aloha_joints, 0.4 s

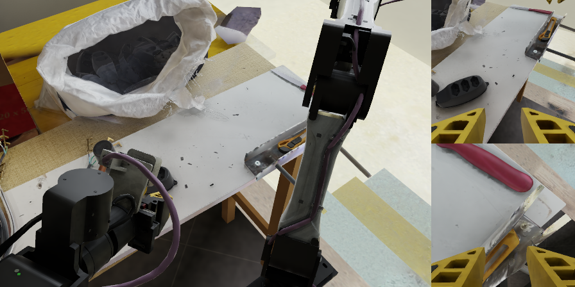R joints -55 129 118 -77 0 -2, 255 -592 80, 1 -1 -100, -79 -61 0, 35. L joints -60 68 45 -6 -1 -1, 190 -99 192, 44 -75 -50, -86 -51 1, 29. Camera -123 2 701, 51 -37 -78, -59 -81 0
[-1.051, 1.194, 0.790, -0.113, -0.011, -0.015, 0.31, -0.959, 2.259, 2.054, -1.349, -0.004, -0.041, 0.37]

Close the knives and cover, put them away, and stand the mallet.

[-1.051, 1.194, 0.790, -0.113, -0.011, -0.015, 0.32, -0.915, 2.314, 2.122, -1.287, 0.037, -0.388, 0.38]
